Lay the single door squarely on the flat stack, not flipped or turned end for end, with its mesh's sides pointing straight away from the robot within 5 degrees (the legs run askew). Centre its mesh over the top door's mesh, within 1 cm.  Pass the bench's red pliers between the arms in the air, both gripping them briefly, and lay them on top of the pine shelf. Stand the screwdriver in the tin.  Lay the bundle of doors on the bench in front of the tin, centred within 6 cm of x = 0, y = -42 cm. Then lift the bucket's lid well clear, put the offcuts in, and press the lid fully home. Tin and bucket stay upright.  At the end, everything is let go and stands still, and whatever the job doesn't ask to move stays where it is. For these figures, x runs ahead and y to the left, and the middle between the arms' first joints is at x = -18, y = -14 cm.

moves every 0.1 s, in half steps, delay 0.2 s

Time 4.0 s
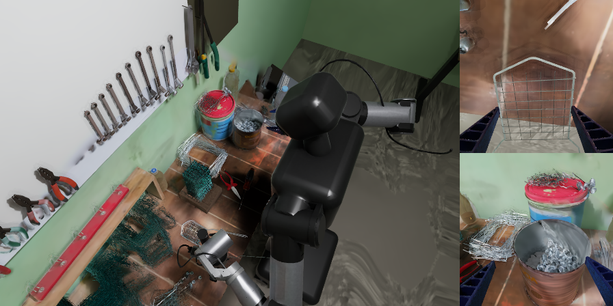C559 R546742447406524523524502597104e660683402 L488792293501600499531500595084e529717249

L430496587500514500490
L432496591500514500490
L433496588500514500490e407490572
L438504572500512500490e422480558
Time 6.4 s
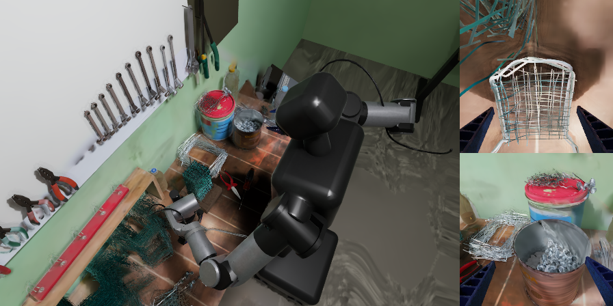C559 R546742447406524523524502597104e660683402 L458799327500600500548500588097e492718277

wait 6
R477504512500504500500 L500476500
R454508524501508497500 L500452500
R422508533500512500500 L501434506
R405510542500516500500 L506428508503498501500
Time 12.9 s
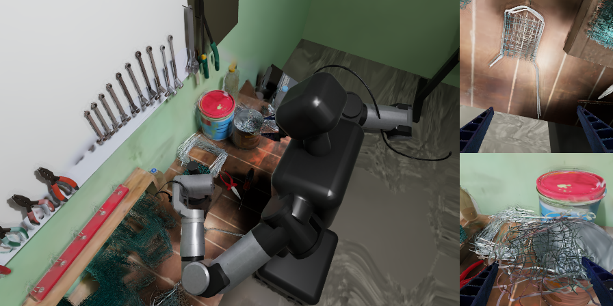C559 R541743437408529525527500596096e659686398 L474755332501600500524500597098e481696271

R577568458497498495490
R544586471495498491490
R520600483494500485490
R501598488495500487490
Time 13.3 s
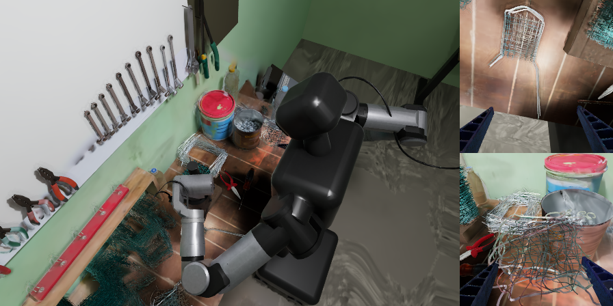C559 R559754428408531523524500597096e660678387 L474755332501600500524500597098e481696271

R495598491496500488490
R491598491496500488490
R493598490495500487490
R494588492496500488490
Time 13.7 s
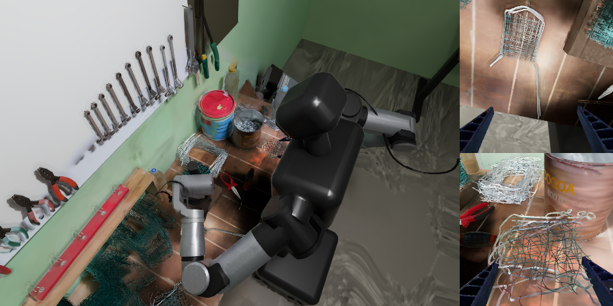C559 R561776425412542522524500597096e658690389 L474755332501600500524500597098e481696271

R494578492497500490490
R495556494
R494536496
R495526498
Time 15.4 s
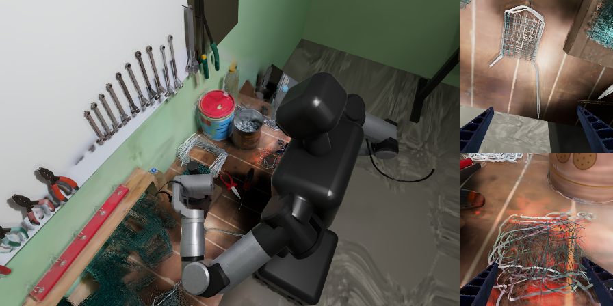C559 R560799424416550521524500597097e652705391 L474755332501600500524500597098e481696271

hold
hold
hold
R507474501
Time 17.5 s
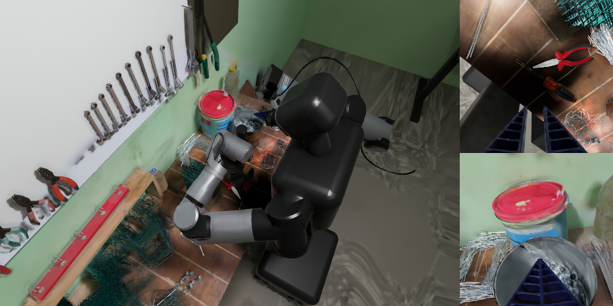C559 R528742459416526547552515584000e647711402 L506744368499600504465496594021e472689310

R413480563479522511500 L505502606544508516500e497478513
R424488554469524509500 L493506605542508517500
R440490549462528508500 L494508607541508515500
R448492540454528512500 L495510604541508515500
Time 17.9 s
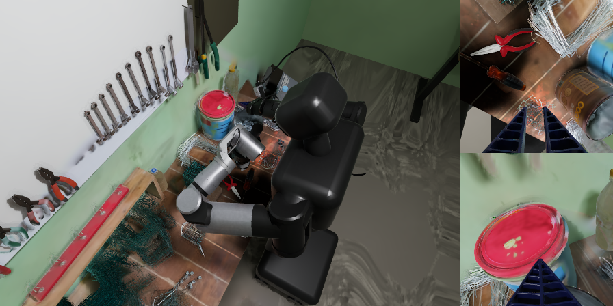C559 R510738473424529557564529571000e624730413 L508742394488593535467463587021e474689318

R453496540451528514500 L487516601541508515500
R454500542450528512500 L483522599541508515500
R453502540452528511500e401486548 L475526587544506516500e527578475
R453502540452528511500e411476550 L473530574546506515500e538590460
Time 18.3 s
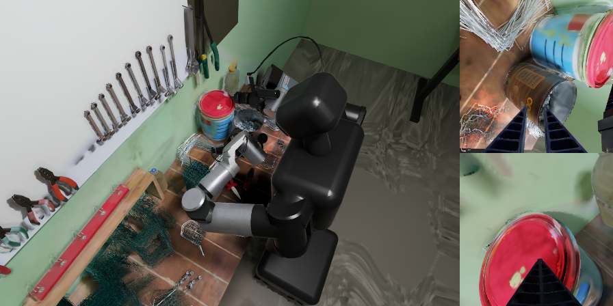C559 R499738482433545560573554541000e599735420 L505741419481573566478431569021e477698319

R455504543452526511500 L471540566547504512500
R455506543452528511500 L469540567548504514500
R456510541451528509500 L474542558539506511500
R454508537449526510500 L476540550533506508500
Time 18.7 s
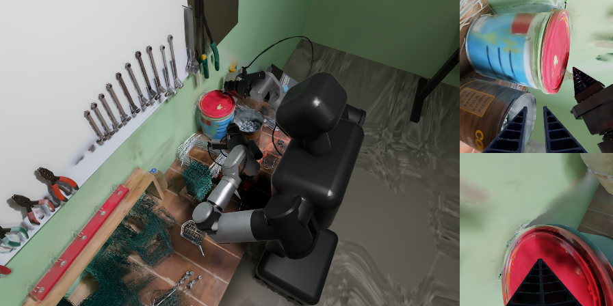C559 R490739490441560554573569502000e579731429 L499742438475538589490407536021e487715314

R457508538449528510500e436442542 L480530535523504506500e573558503
R457508540451528509500e443436543 L488532520513502503500e563542504
R465508533461522507500 L497518508505504502500
R470506524468518507500 L506516499
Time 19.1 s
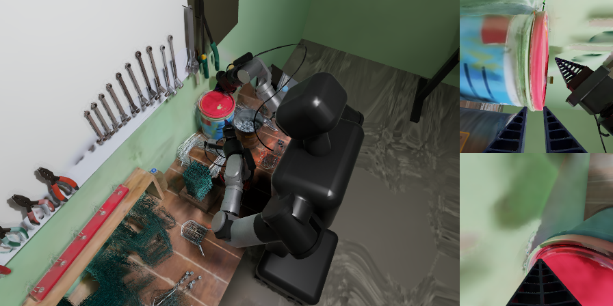C559 R480741498446574540563567462000e564720436 L493745448474514596496401513021e501729314

R480504514478512505500 L509508500499506503500
R489502510486506503500 L512506501499506503500
R494500505494504501500 L513508498498506501500
L513508498498506501500
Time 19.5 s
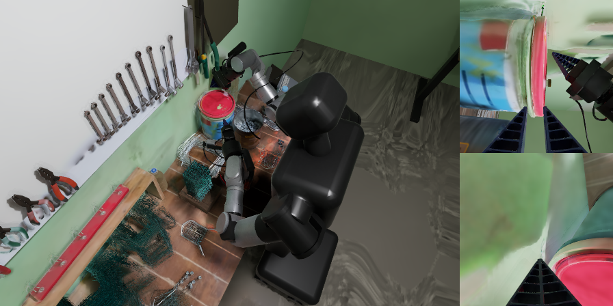C559 R475742503446579530555560442000e557711441 L492747449473512596497401511021e505731314

L512504501
L507502501
hold
hold
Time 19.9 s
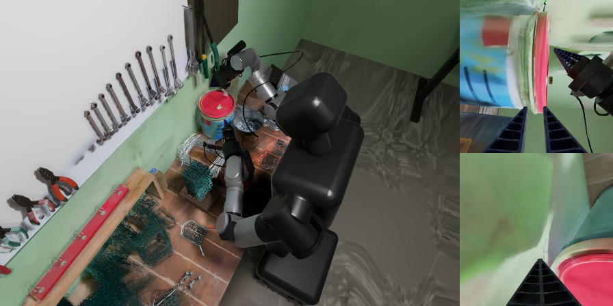C559 R475742503447579530554559440000e556710441 L493747449475512596497401512021e505731314

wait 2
R496512502 L497502508
R491524505 L497502515
R492528502 L495498521
R495526503 L492496520
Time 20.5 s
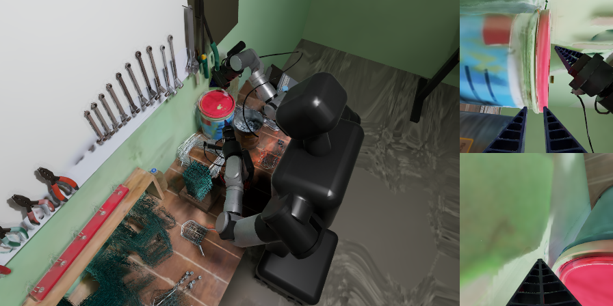C559 R474744504447579530554559440000e556710441 L494748449476513596497401512021e505731315

R498520501 L492498520
R500518496 L492498520
R502518495 L493498517
R504518495 L494498514
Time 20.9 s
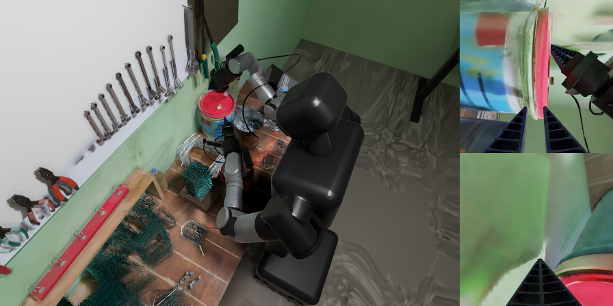C559 R473748504446579530554559440000e556710441 L493748454476512596497401512021e505730319

R506516495 L493498513e492490515
R508516494 L493498513e489488514
R508516494 L496500506
R507516492
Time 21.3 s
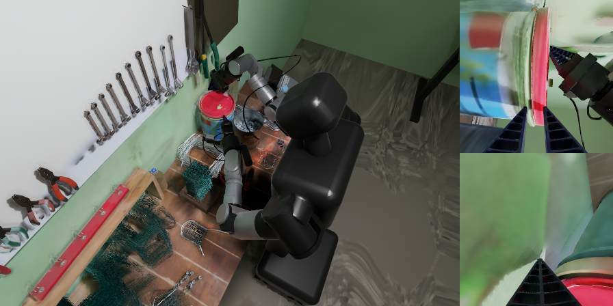C559 R472748504446578531553561441000e556711440 L492748456476512596496401512021e505729322

R507516492 L498494501
R507516492 L498490501
R507516492 L498486501
R507516492 L499484503
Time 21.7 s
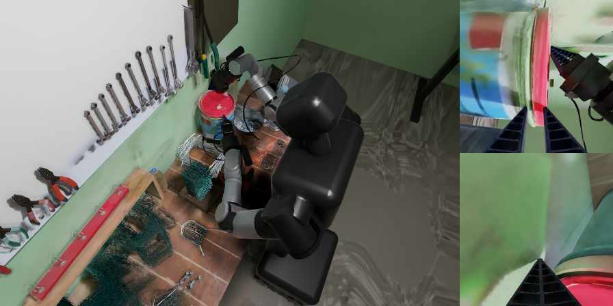C559 R472748504446578531553561441000e556711440 L492748457476513596496401512021e504728323

R505516493 L498482505
R505516493 L496480506
R507516492 L498482505
R507516492 L500486504
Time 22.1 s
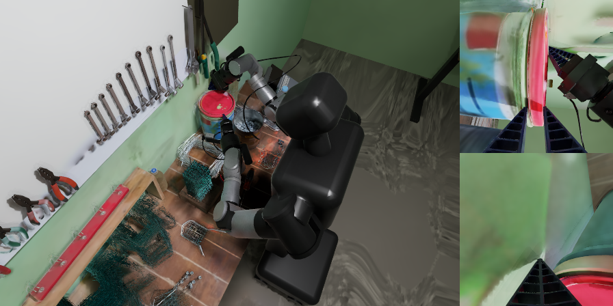C559 R472748504446578531553561441000e556712440 L491746457476513596496401513021e502727323

R507516492 L500492504
R507516492 L501498506
R505516493 L500500504
R505516493 L497504499e495496503
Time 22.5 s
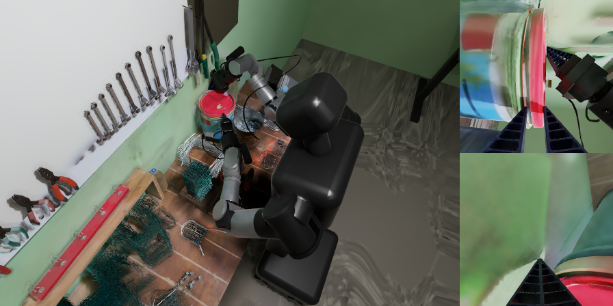C559 R472748504446578531553561441000e556712440 L491745458476513596497401512021e502726323

R505516493 L496498497e488492499
R505516493 L498496496
R505514493 L502496499500500500480
R505514493 L503498501500500500480
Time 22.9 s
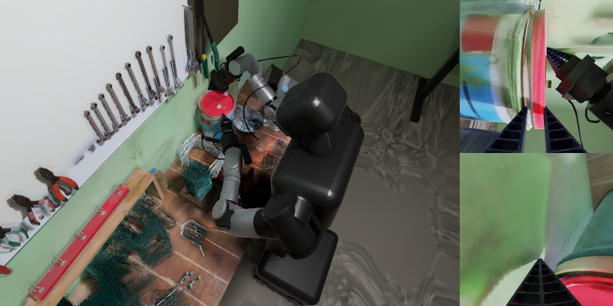C559 R472748504446578531553561441000e556712440 L491746458476512596497401512021e501726323

R505516493 L503498501500500500487
R505516493 L502498499500500500487
R505514493 L500498500500500500487
R505514493 L501494502
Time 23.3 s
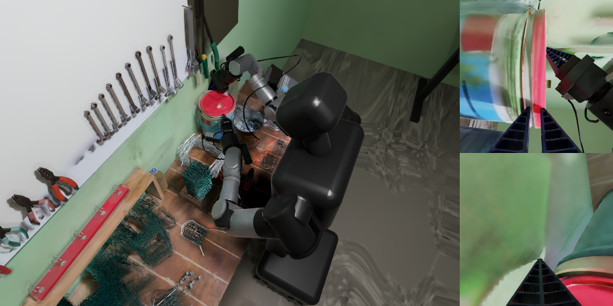C559 R472748504446578531553561441000e556712440 L491746457476513596497401512014e501725323

R505514493 L501488502
R509508500 L500484500
R513502507 L500482500
R515496512 L500490500
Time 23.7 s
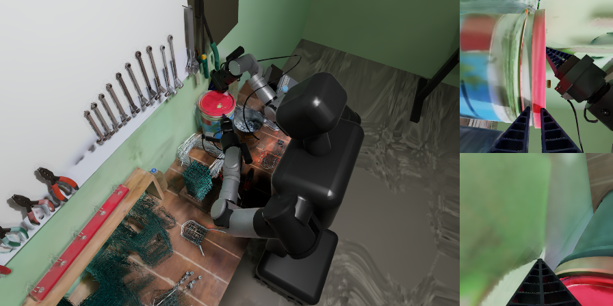C559 R473748504446578531553561441000e556711440 L491745457476513596496401513014e500725323

R512490514
R505490511
R501490506
R500494504
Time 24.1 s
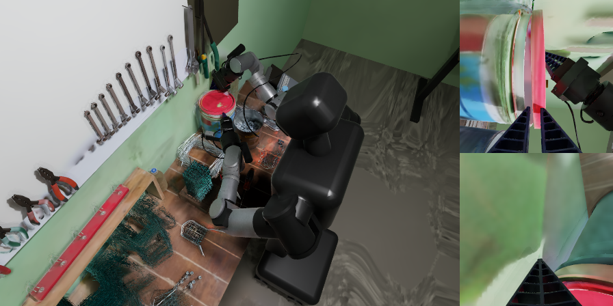C559 R475748506447580529555558440000e556710442 L491743457476513596496401512014e499724323

R500494504
R500494504
R500494504
R500496504
R499496503
hold
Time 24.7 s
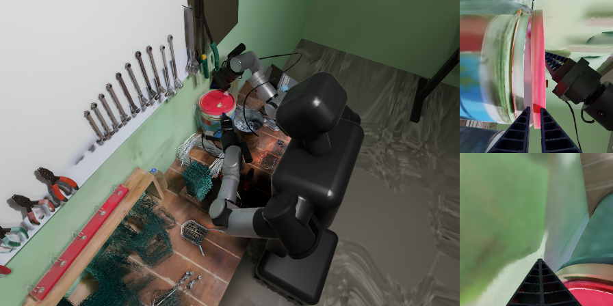C559 R475748506447579530554559440000e557710442 L491743457476513596497401512014e499724323

hold
R520486517
R541476533
R567472540501496497500 L499490503
R582476532503490492500 L499478507
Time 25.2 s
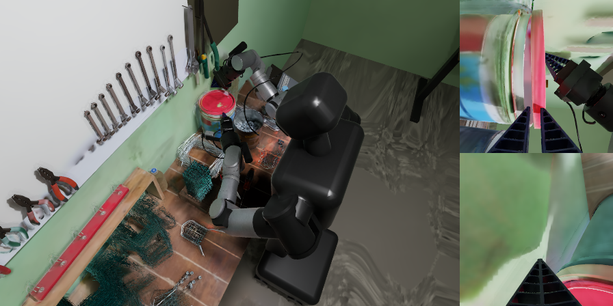C559 R478746508447579530554559440000e558709444 L491743457476513596497401512014e498724323

R604484523506476481500 L500460504
R616494508510462470500 L502450499
R622500505510460466500 L502442486
R622504501510460466500 L500438473
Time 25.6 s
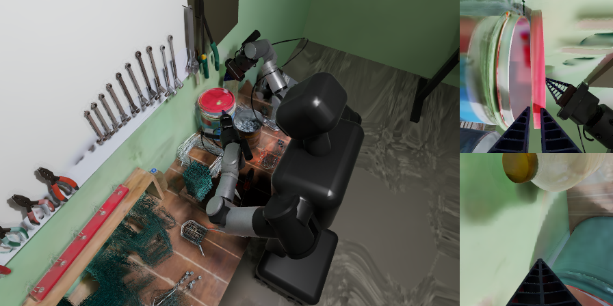C559 R497741514451583525568555452000e567706450 L491737458475513596496401513014e495720323

R618520502510458466540e570480532 L491452448
R614536507510456463540e570480527 L488466428
R608566510510458459540 L484480416
R595582510509458461520 L487478417e486500415
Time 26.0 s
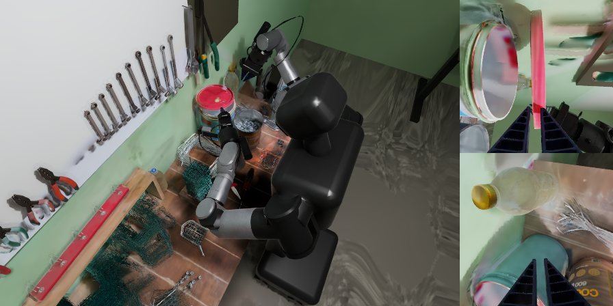C559 R521742514465592518591538482021e579702457 L489727449475513596497401512014e487715317

R582596512509458464507 L485476418e494500413
R573600515509460464500e525502501 L481472420
R561610509506470472500e521510496 L483474423
R558616508503480480500 L485476427
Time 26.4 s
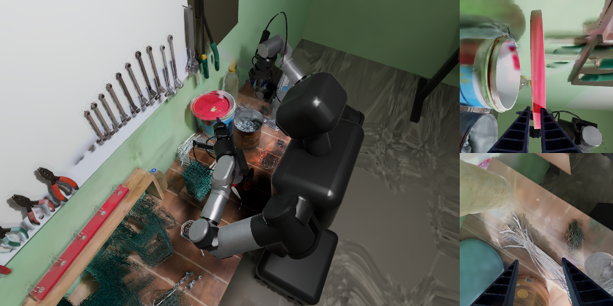C559 R539759517485597518598512516051e586702458 L485723432475513596497401513014e483713299

R545610500501492488500 L488482446
R532600497 L492488463e508496458
R521574496 L498492483e510506479
R516554496 L498496496
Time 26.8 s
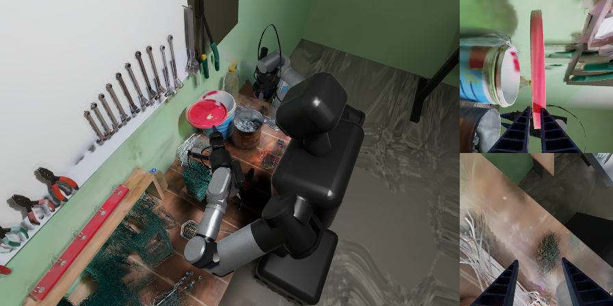C559 R549781519494598520596501528051e588706456 L482719418476513596497401513014e481708285

R506526499
R503508496
hold
hold
